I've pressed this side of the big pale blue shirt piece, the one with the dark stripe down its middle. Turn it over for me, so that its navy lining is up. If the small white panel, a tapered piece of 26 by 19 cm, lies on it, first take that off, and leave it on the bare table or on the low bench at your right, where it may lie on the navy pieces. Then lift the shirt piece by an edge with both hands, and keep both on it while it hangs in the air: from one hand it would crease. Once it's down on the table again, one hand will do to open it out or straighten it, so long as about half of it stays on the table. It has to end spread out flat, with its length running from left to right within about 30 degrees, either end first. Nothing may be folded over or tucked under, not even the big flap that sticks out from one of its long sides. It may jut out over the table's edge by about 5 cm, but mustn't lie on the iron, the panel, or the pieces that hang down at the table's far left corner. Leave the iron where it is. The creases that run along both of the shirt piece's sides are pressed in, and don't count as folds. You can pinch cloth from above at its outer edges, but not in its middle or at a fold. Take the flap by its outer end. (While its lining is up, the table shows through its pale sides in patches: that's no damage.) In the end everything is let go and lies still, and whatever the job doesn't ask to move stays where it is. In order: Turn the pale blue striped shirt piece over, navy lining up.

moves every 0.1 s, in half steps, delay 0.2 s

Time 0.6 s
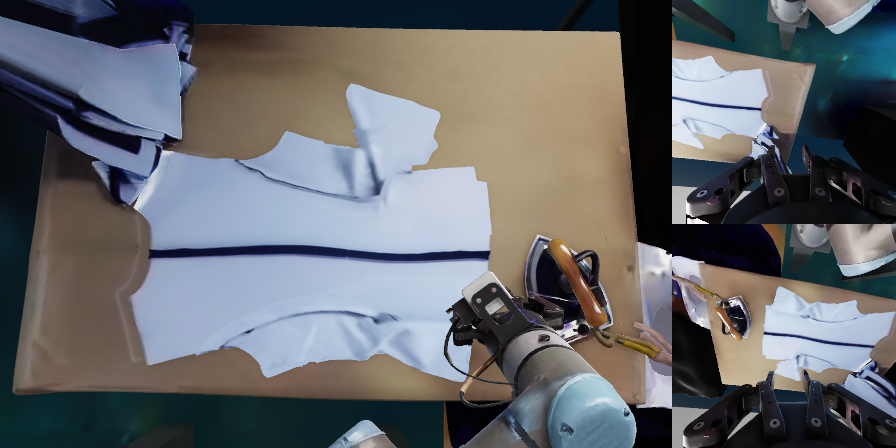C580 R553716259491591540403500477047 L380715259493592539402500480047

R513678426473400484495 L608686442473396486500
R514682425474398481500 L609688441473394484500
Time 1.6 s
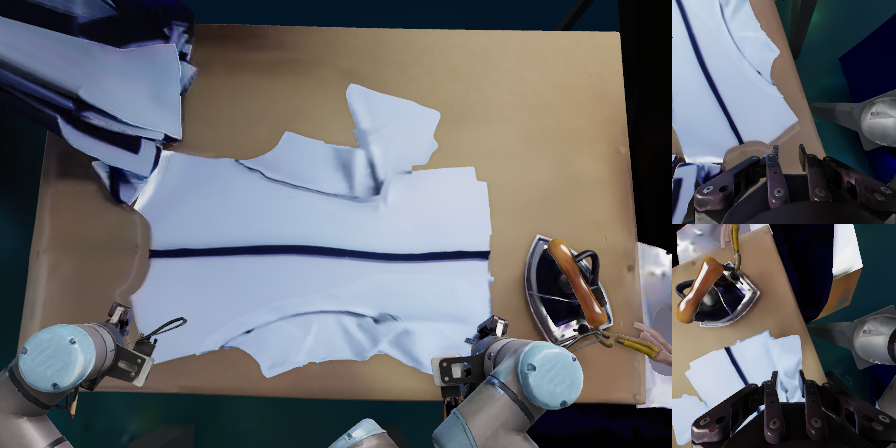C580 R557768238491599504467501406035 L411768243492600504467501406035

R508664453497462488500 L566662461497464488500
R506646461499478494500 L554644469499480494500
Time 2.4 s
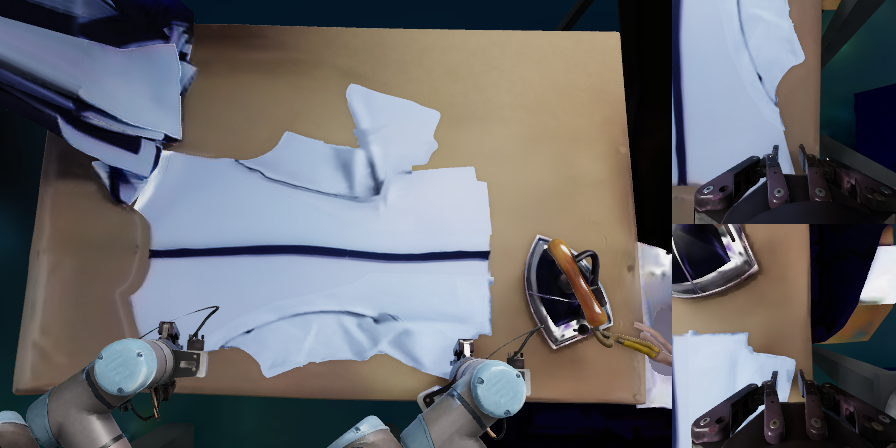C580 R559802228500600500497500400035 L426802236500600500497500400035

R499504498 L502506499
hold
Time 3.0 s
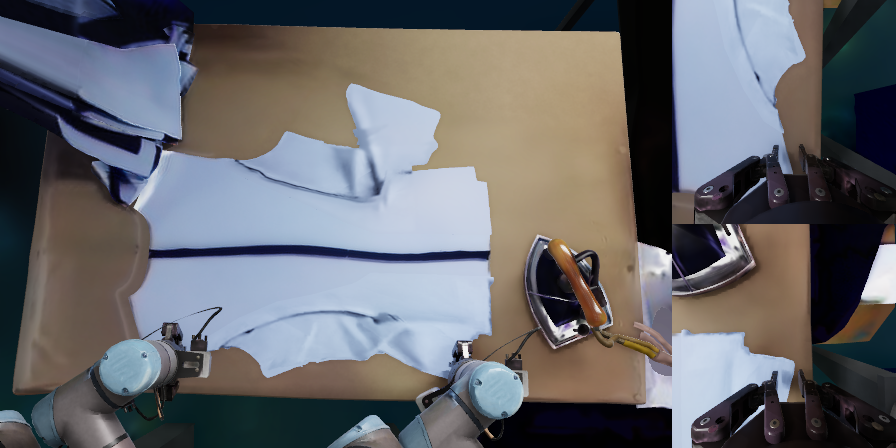C580 R559804228500600500498500400035 L427804236500600499497499400035

hold
R500502500 L499500498
R501502497
R501504497498502501500 L499502498
R500506496 L499504498
R500506496 L499504498
R500506496 L502504499
R499506494 L501506497
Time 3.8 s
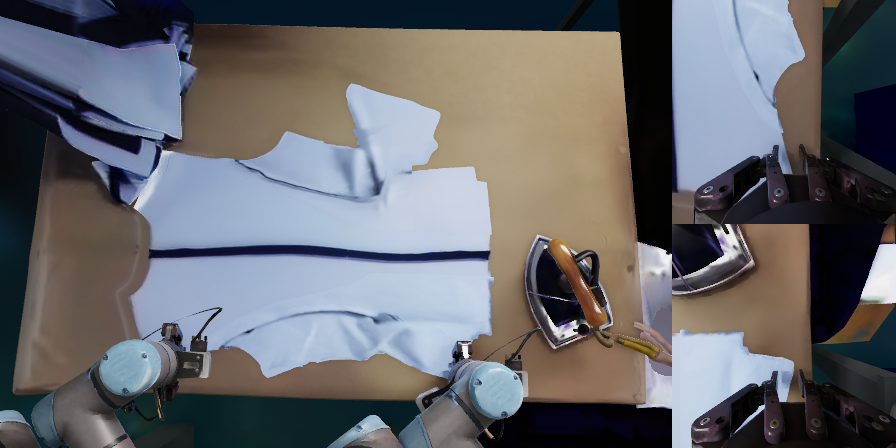C580 R559804228500600500497500400035 L427804235500600499497499400035

R499506494 L501506497
R499506494 L499506498
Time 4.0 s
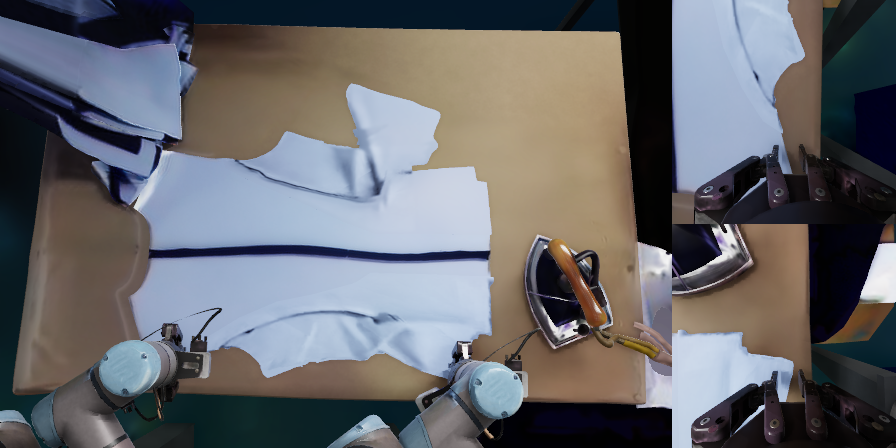C580 R559805227500600500497500400035 L427805235500600499497499400035

R500506496 L499506498
R501506497 L500506500
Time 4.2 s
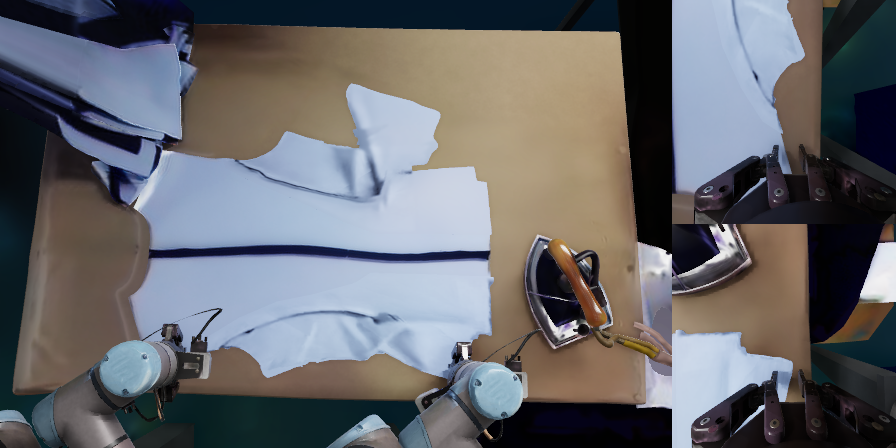C580 R559805227499600499497499400035 L427805235500600499497499400035

R501508497 L500508500
R501508497 L500508500
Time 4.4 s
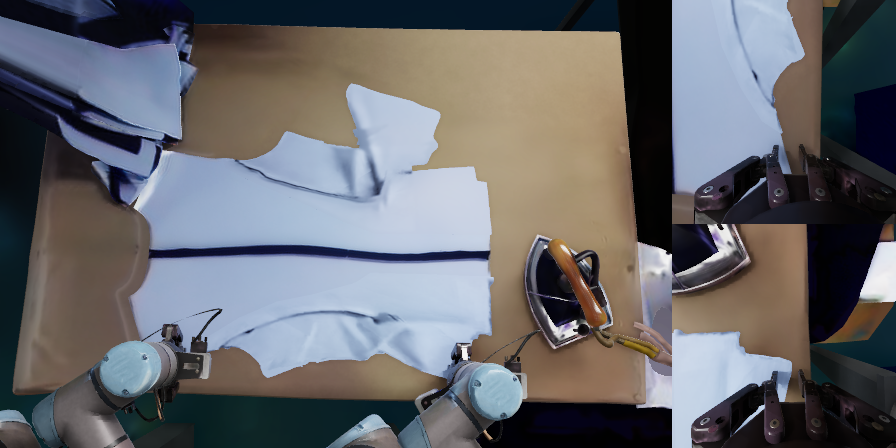C580 R559805227500600499497499400035 L427805235500600499497499400035

R502508499 L500508500
R500508500 L500508500
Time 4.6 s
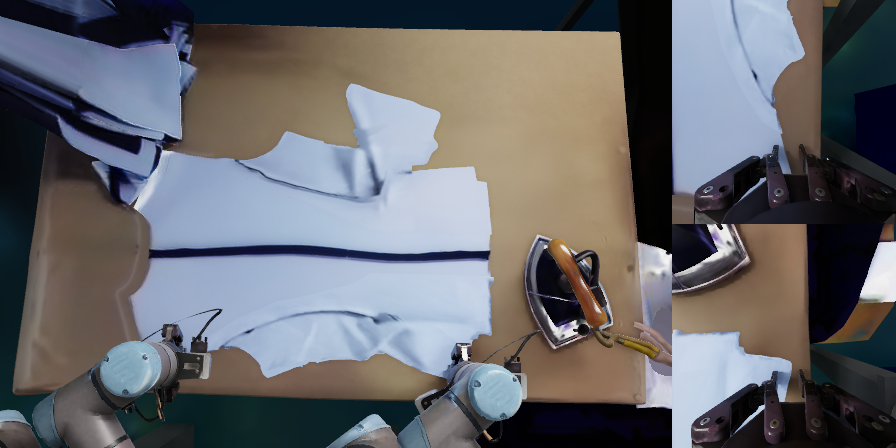C580 R559806226500600499497499400035 L427806235500600499497499400035

R500508500 L500508500
R500508500 L500508500
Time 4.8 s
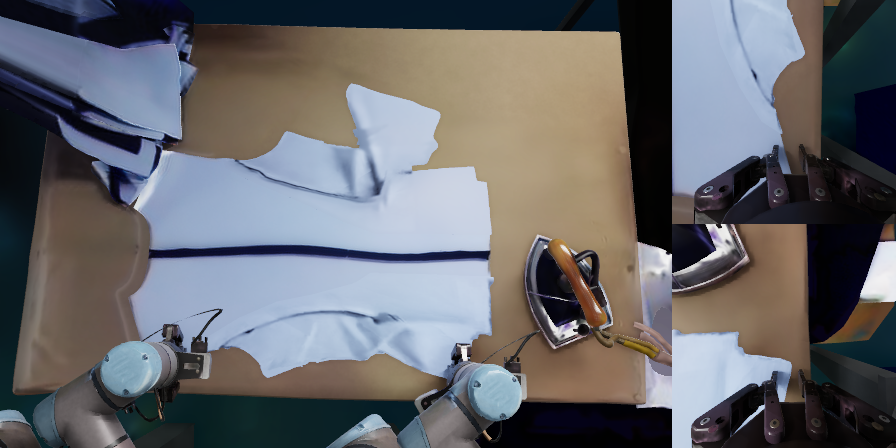C580 R559806226500600499497499400035 L427806235500600499497499400035

R500508500 L500508500
R500508500 L500508500
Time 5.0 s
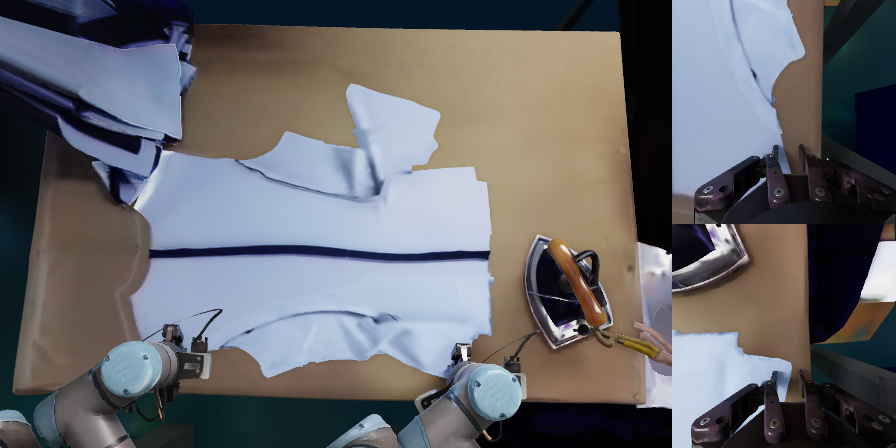C580 R559807226500600499497499400035 L427807235500600499497499400035

R500508500 L500510500
R500510500 L500510500
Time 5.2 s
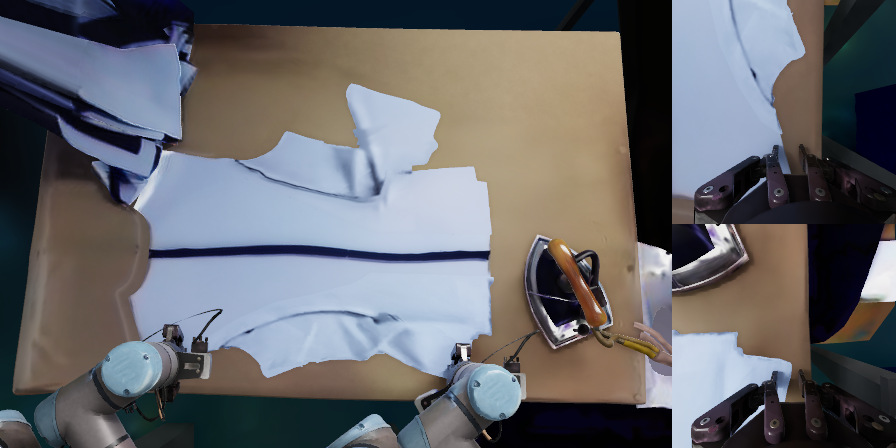C580 R559807226500600499497499400035 L427807235500600499497499400035

R500500500 L500500500
R500500500 L500500500
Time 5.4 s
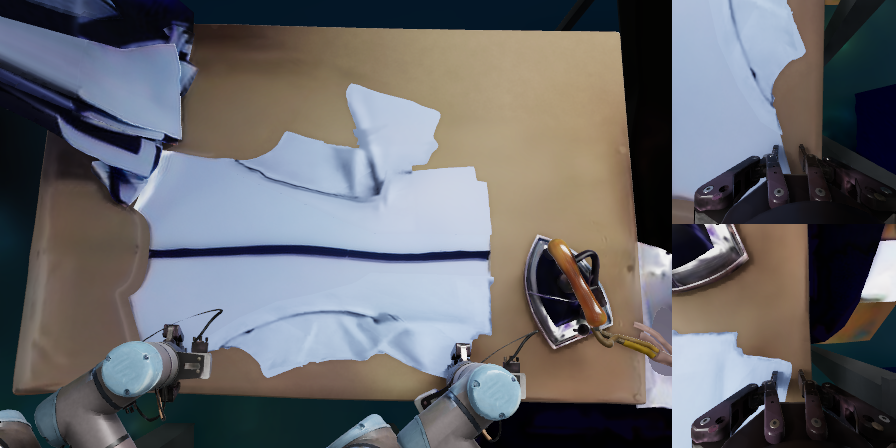C580 R559807226500600499497499400035 L427808235500600499497499400035

R500496500 L500496500
hold
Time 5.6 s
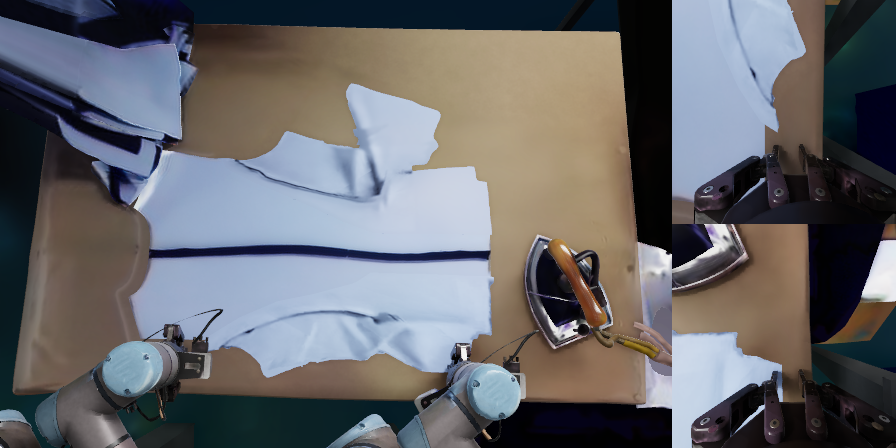C580 R559808226500600500497500400035 L427808235500600500497500400035

R500494500 L500494500
R500492500 L500492500
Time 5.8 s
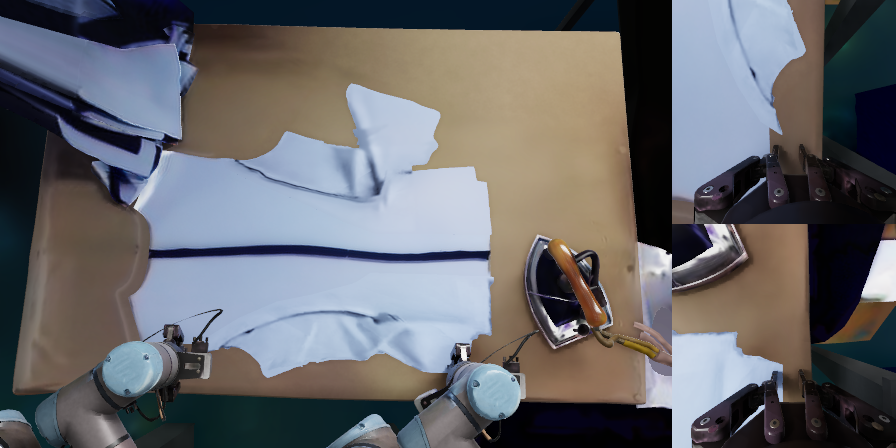C580 R559808226499600499497499400035 L427808235500600499497499400035

R500494500500500500465 L501494502500500500465
R501494502500500500465 L501494502500500500465
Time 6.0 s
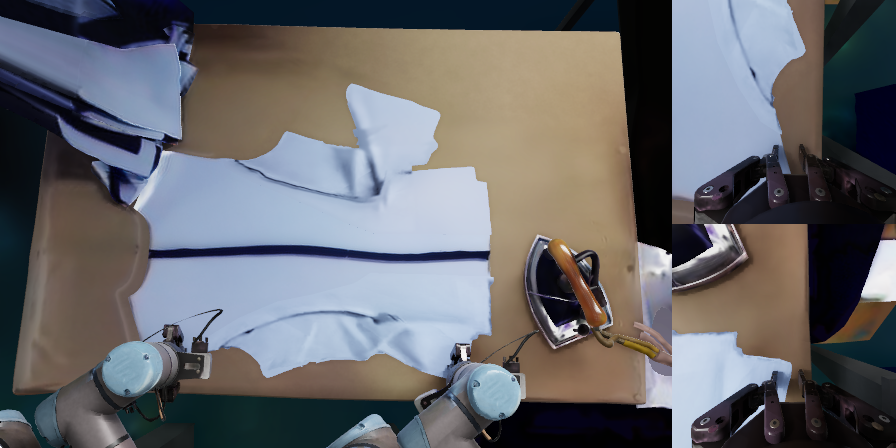C580 R559807226499600499497499400035 L427808235500600499497499400035

R501496502500500500465 L501496502500500500465
hold
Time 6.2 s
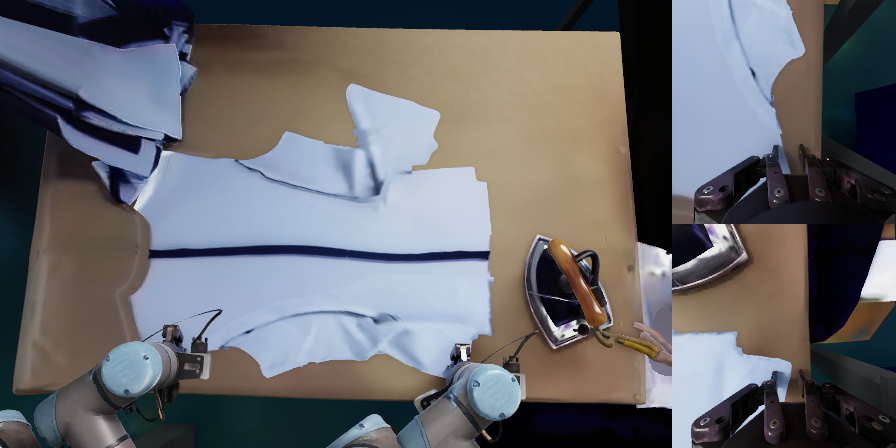C580 R559807226499600499497499400035 L427807235500600499497499400035

R503498501500500500476 L501498502502500499477
R503498501502500499492 L503498501502500499491
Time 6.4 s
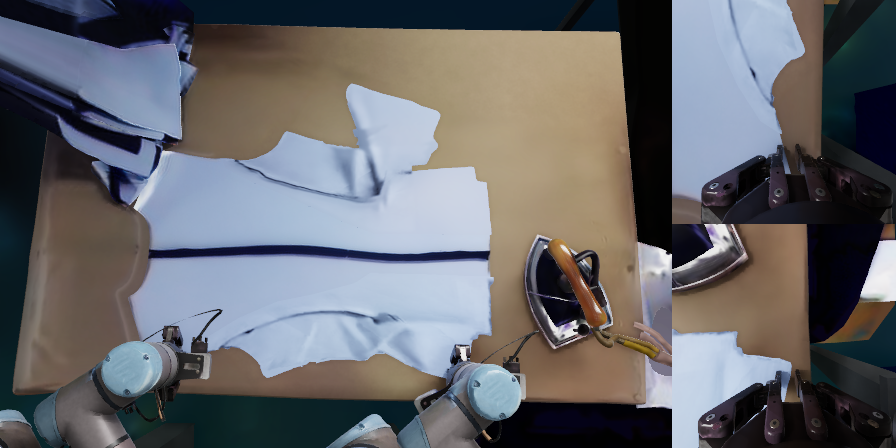C580 R559807226499600499497499400016 L427807235500600499497499400016

R503500501502500499492 L501498502502500499491
R501500502500500500492 L501500502500500500491
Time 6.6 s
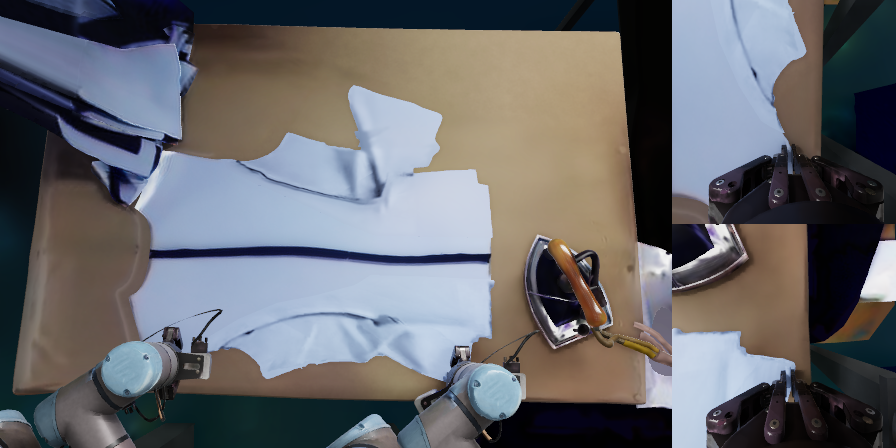C580 R559807226499600499497499400009 L427807235500600499497499400009

hold
hold
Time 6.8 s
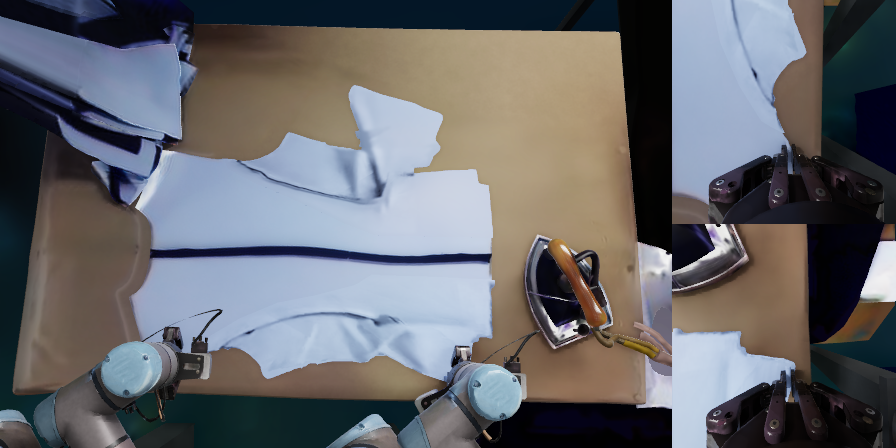C580 R559807226500600500497500400009 L427807235500600500497500400009

hold
hold
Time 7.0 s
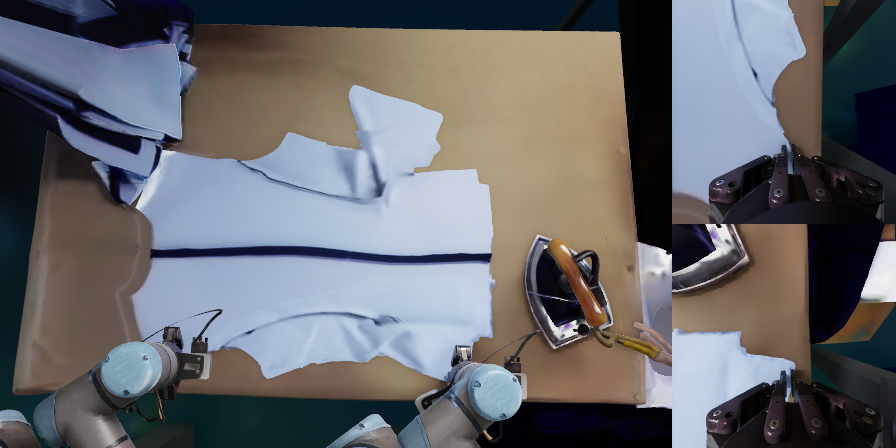C580 R559807226500600500497500400009 L427807235500600500497500400009

hold
hold
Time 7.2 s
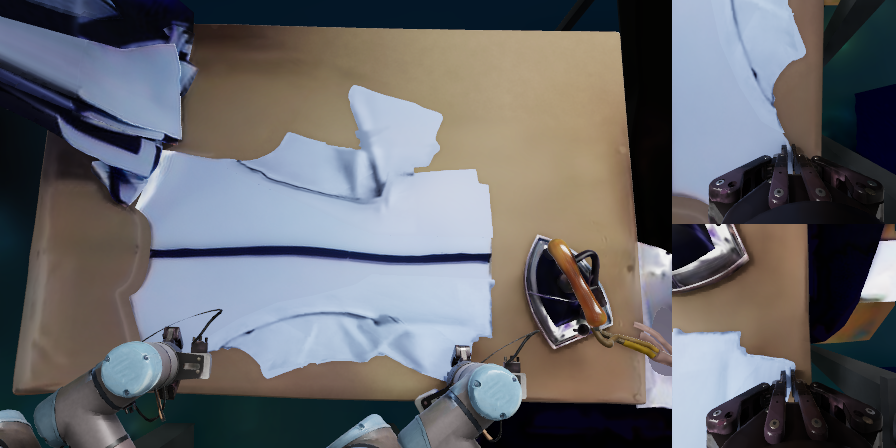C580 R559807226499600499497499400009 L427807235500600500497500400009

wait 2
R500472500 L500472500
R500442500 L500444500
R500388507 L501394506
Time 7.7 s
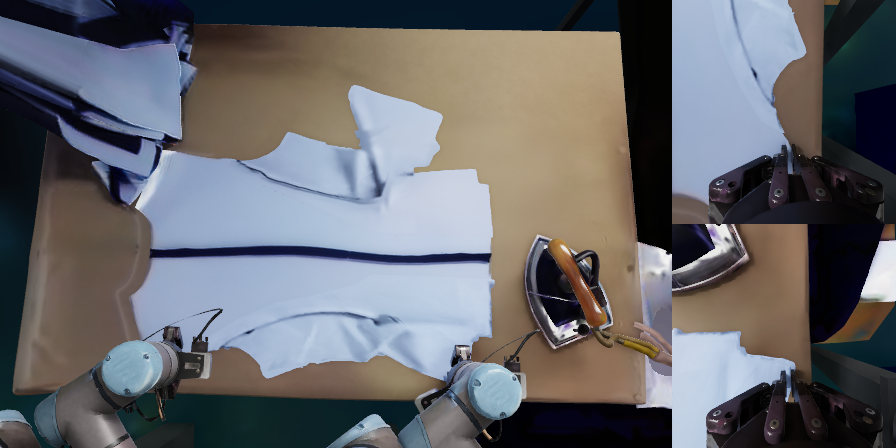C580 R559807226499600499497499400009 L427807235499600499497499400009

R500342514501500497492 L500356512
R499308529 L499330524501500497491
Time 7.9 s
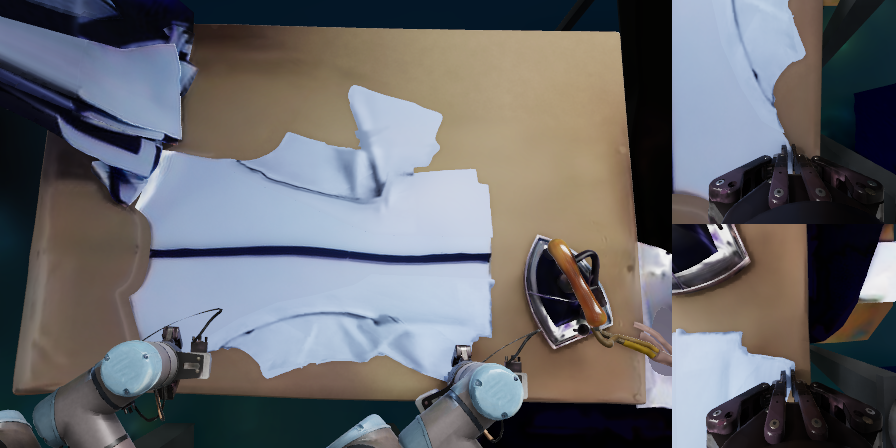C580 R559803227499600499497499400009 L427803235499600499497499400009

R497288544 L498316534
R496278554501498497492 L497308540
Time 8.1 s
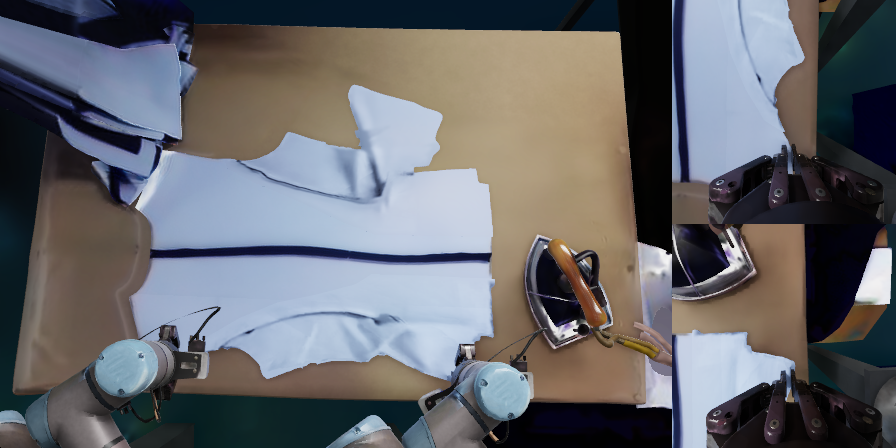C580 R559796228499600499497499400009 L427796236500600499497499400009

R496274561500498496492 L495302541501498497491
R500270557 L499294536
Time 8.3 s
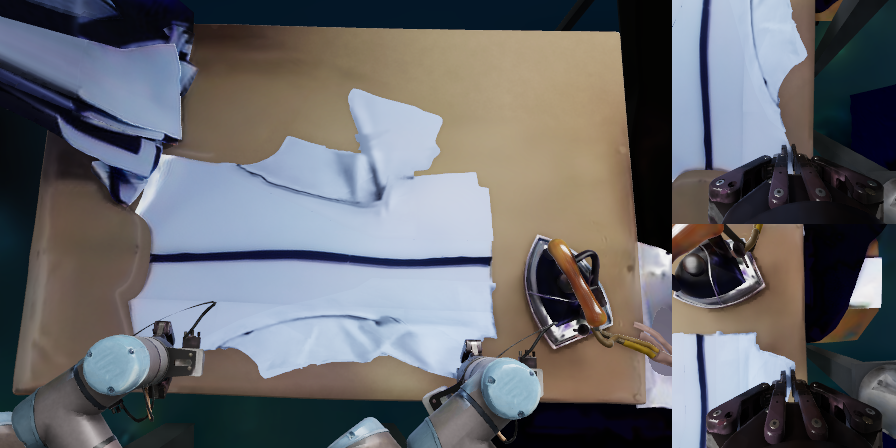C580 R559780231500600499497499400009 L427783238500600499497499400009

R504270552501498494492 L504286528
R514268538502498496492 L515280517503498501491
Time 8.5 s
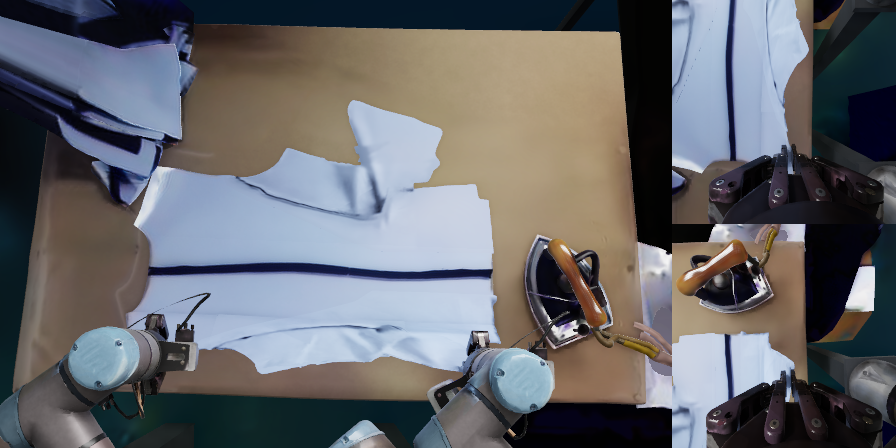C580 R559770234501600499497499400009 L427774240500600499497499400009

R526268526505500497492 L524274508506498501491
R540270515508500497492 L538272500508498502491
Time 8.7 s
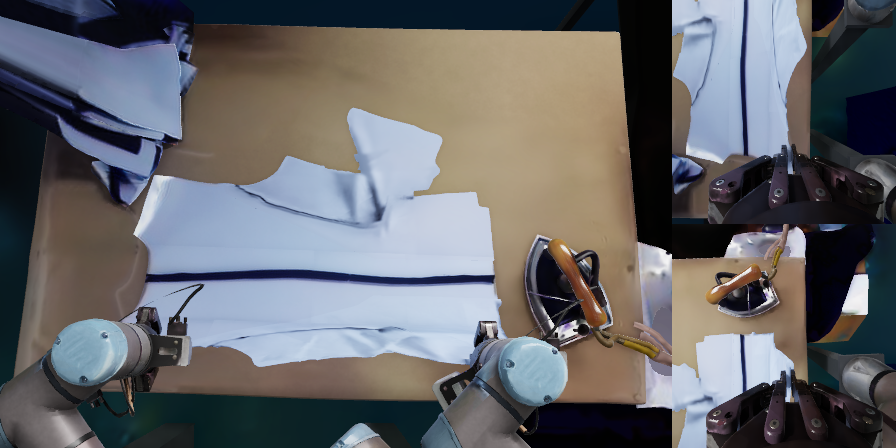C580 R560756237502600499498499400009 L427761242501600499498499400009

R551270506510500496492 L549272495511500503491
R561274500512500497492 L559272492511500503491
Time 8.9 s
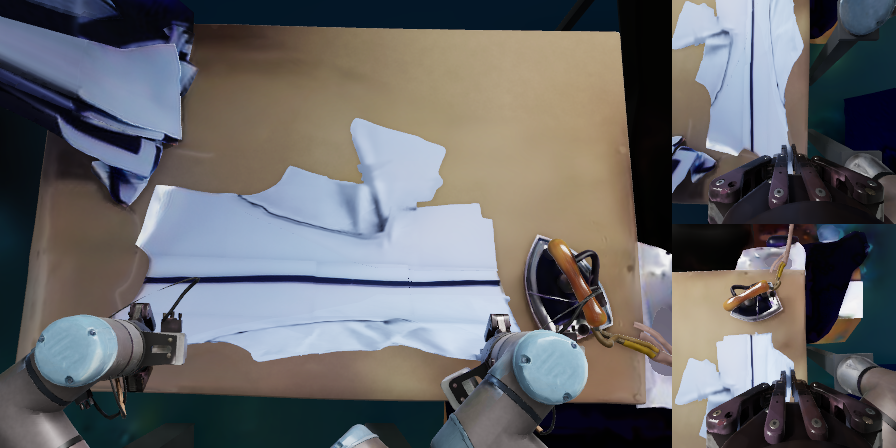C580 R561742239503600500498500400009 L429748243501600500498500400009

R570274494512500497492 L567274491514500503491
R575276491514500496492 L572276491514500503491
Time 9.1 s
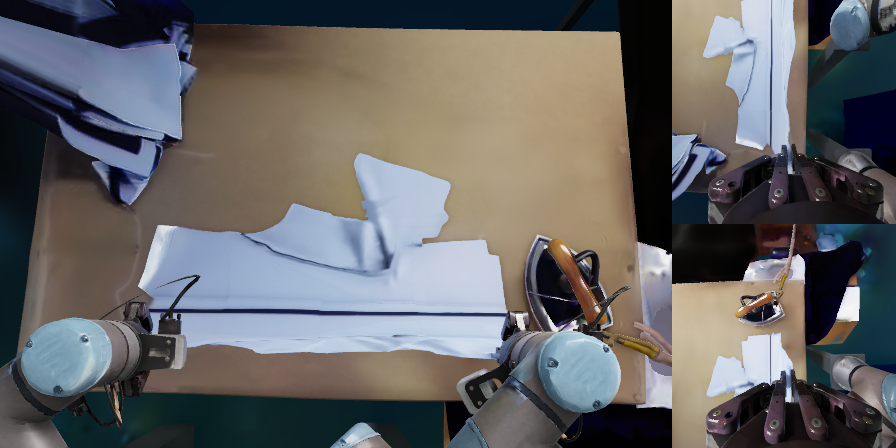C580 R564728240503600502498502400009 L432734243500600502498502400009

R577276487514500496492 L574278489515500502491
R576276486515500498492 L573278488515500502491
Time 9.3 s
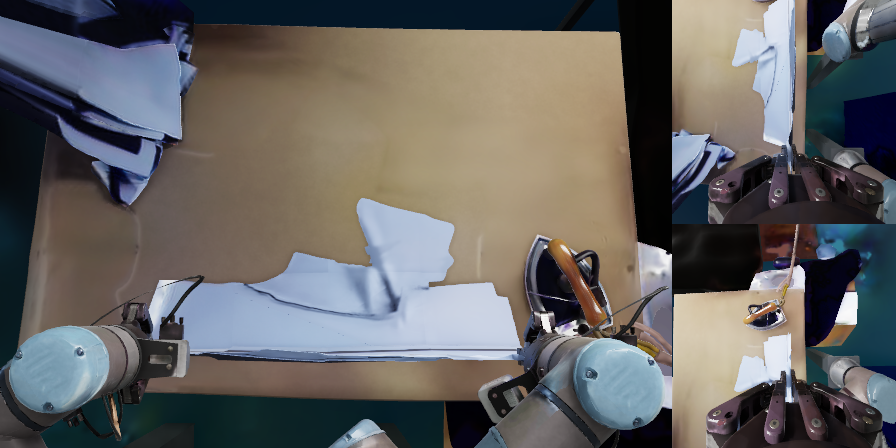C580 R568714240504600505498505400009 L436720243500600505498505400009

R573276485515500498492 L570276487515500502491
R561274485514500496492 L558274487514500503491
